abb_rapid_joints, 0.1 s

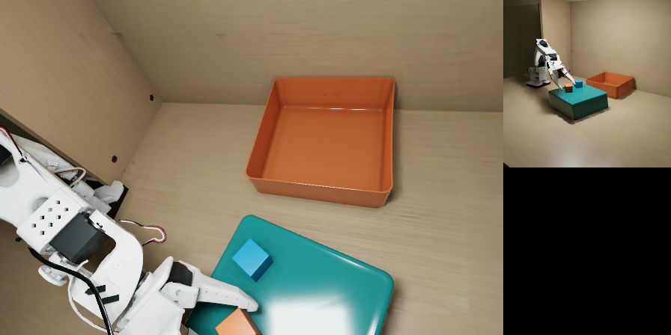R joints 22 13 11 20 72, 299 -118 92, 68 -30 -67, -58 -78 -24, 50. Camera 403 -98 396, -33 46 -82, 94 25 -24
MoveAbsJ [22.5,13.0,10.6,20.1,72.0], vmax, fine, tool0;
g_MoveTo 49.5;

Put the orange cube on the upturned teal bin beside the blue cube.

MoveAbsJ [22.5,13.0,10.6,20.0,72.0], vmax, fine, tool0;
g_MoveTo 49.7;
